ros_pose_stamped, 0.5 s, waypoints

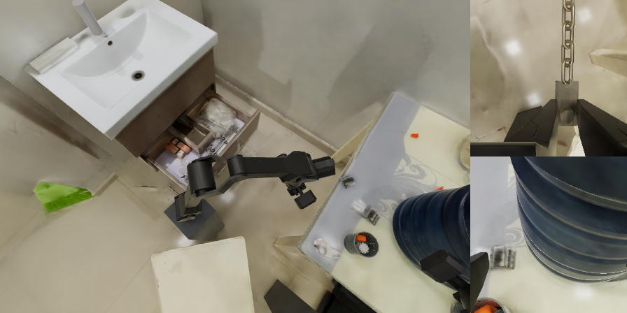R 353 -306 645, 74 2 -67, 2 -100 0, 86. L 319 101 436, 17 -4 -98, -31 -95 -1, 9. Camera 36 108 1196, 27 26 -93, 69 -73 0
right_pose: {position: {x: 0.3531, y: -0.3057, z: 0.6445}, orientation: {x: -0.915, y: -0.009, z: -0.403, w: 0.005}}
right_gripper: {position: 0.0856}
left_pose: {position: {x: 0.3185, y: 0.1005, z: 0.4365}, orientation: {x: 0.984, y: -0.154, z: 0.086, w: 0.009}}
left_gripper: {position: 0.0095}

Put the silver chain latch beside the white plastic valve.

right_pose: {position: {x: 0.3532, y: -0.3059, z: 0.6448}, orientation: {x: -0.915, y: -0.008, z: -0.404, w: 0.005}}
left_pose: {position: {x: 0.3165, y: -0.0489, z: 0.4279}, orientation: {x: 0.924, y: -0.368, z: 0.093, w: 0.038}}
left_gripper: {position: 0.0000}
